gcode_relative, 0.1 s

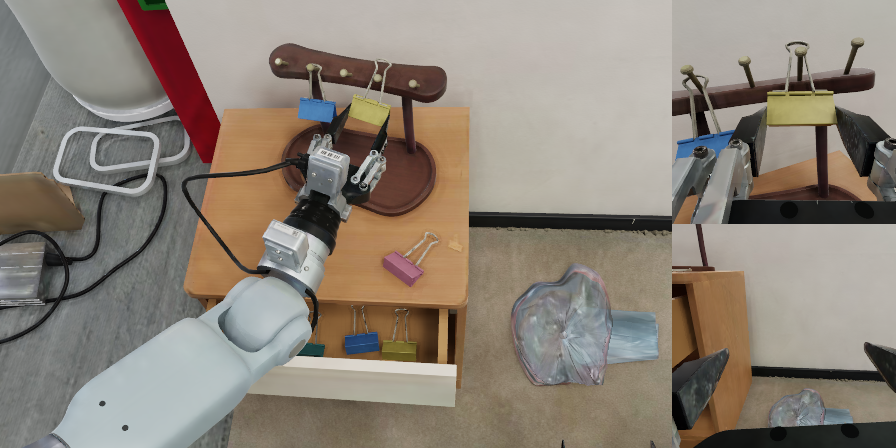R 494 -234 398, 100 -1 -3, -1 -100 6, 101. L 848 51 606, 93 -37 5, -36 -93 -10, 50. Camera 301 -27 1285, 49 14 -86, 5 -99 -13

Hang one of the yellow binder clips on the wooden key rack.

T2 G91 G1 X-1.9 Y1.7 Z-4.3 A-0.1 B0.2 C0.1 S36.3
